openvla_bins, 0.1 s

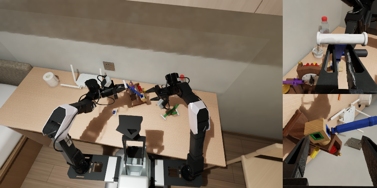R 50 12 914, -85 21 49, -50 -60 -62, 69. L -86 -44 828, 95 -28 18, 33 79 -52, 13. Camera 989, 2 -56 -83

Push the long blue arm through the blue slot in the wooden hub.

128 128 128 128 128 128 188 128 128 128 128 128 128 0
